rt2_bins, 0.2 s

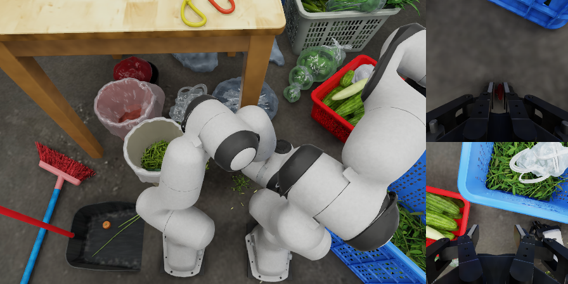R 334 -498 464, 0 0 -100, -83 56 0, 49. L 227 -254 22, -10 -25 -96, -93 36 0, 12. Camera -174 43 1146, 48 3 -88, 5 -100 0

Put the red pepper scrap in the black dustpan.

0 128 128 128 128 128 128 107 130 140 145 129 130 130 254
